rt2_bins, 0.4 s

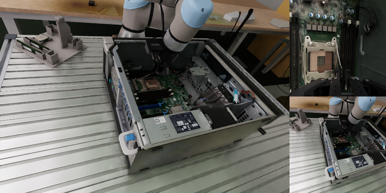R 297 15 62, -30 2 -95, -95 0 30, 15. Camera 747 -278 470, -58 36 -73, 32 93 20

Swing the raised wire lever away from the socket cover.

0 128 128 128 127 129 128 255
